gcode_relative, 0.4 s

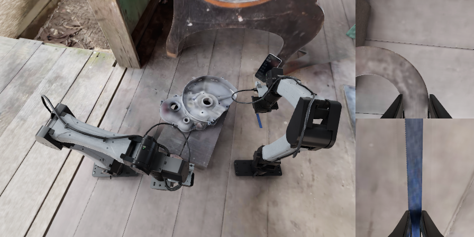R 262 -347 67, 11 0 -99, 5 -100 1, 12. L -71 67 160, -7 -25 -97, -99 14 3, 25. Camera -198 40 850, 47 0 -88, 0 -100 0

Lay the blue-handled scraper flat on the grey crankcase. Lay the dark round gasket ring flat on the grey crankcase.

T1 G91 G1 X4.1 Y14.1 Z39.4 A0.0 B-0.5 C2.6 S7.9
T2 G91 G1 X83.6 Y-45.9 Z38.7 A1.5 B-0.1 C19.6 S14.8
